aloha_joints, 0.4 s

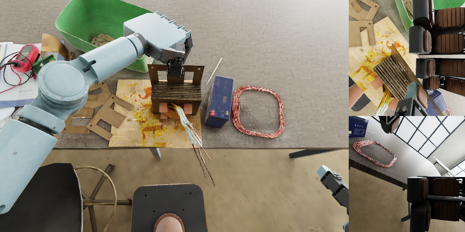R joints 89 -93 33 69 -97 -132 -37, 277 -422 177, 80 0 -60, 0 100 0, 145, tips -79 -43 124, -125 -204 91, -101 -217 86, -14 -82 62, 5 -92 53. L joints -136 -110 -81 36 -52 -21 -117, 570 -41 182, -22 6 -97, 92 -31 -23, 0, tips -70 85 97, -67 101 100, -37 86 74, -12 83 62, 8 92 54. Camera 282 -20 562, 36 -4 -93, -4 -100 2
[-2.369, -1.917, -1.406, 0.624, -0.900, -0.373, -2.045, 0.00, -0.070, 0.085, 0.097, -0.067, 0.101, 0.100, -0.037, 0.086, 0.074, -0.012, 0.083, 0.062, 0.008, 0.092, 0.054, 1.548, -1.618, 0.572, 1.211, -1.689, -2.297, -0.641, 1.00, -0.079, -0.043, 0.124, -0.125, -0.204, 0.091, -0.101, -0.217, 0.086, -0.014, -0.082, 0.062, 0.005, -0.092, 0.053]

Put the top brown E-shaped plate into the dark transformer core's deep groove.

[-2.287, -1.960, -1.401, 0.569, -1.331, -0.264, -1.515, 0.00, -0.069, 0.085, 0.097, -0.066, 0.100, 0.099, -0.037, 0.086, 0.074, -0.012, 0.083, 0.061, 0.008, 0.092, 0.054, 1.548, -1.618, 0.572, 1.211, -1.689, -2.297, -0.641, 1.00, -0.079, -0.043, 0.124, -0.125, -0.204, 0.091, -0.101, -0.217, 0.086, -0.014, -0.082, 0.062, 0.005, -0.092, 0.053]
